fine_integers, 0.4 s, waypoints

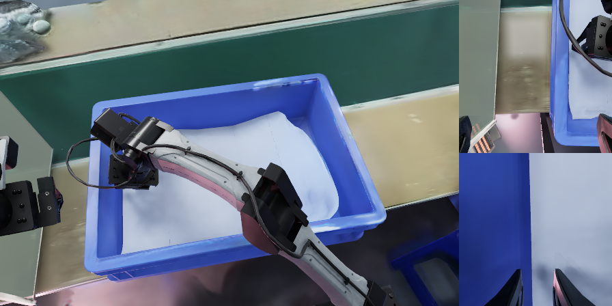R 384 179 90, 15 40 -91, -7 -91 -41, 26. L 268 292 305, 47 -1 -88, -2 -100 0, 98. Camera 4 26 788, 50 -12 -86, -24 -97 0
38417,17867,8971,-27143,1390,-1839,2625,26792,29216,30458,30463,-351,7647,9820

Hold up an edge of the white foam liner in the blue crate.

38774,18579,7035,-27144,1421,-1897,2588,26794,29216,30464,30462,-352,7652,9820
